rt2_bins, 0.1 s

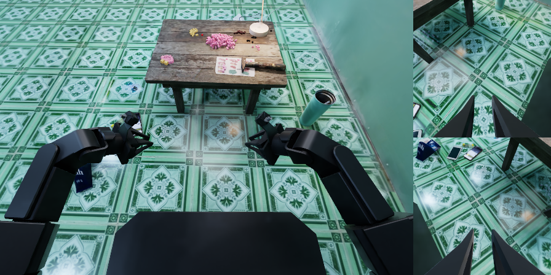R 486 -108 72, 43 60 -67, 82 -58 0, 22. L 487 209 73, 43 -61 -66, -82 -58 0, 22. Base. Camera 217 24 570, 50 1 -87, 0 -100 0

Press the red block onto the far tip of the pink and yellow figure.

0 128 128 128 128 128 128 201 128 128 128 128 128 128 201 132 128 128
